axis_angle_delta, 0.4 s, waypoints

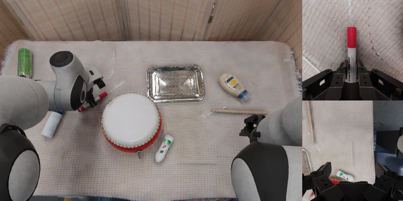R 326 -249 309, -1 1 -100, -100 2 1, 85. L 569 273 20, 0 0 -100, -78 -62 0, 16. Camera 224 -11 873, 39 3 -92, 4 -100 -1

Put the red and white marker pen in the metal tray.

left position: 0.0 0.1 0.4; rotation: 0.03 -0.04 1.00 0.1; gripper: 0.0
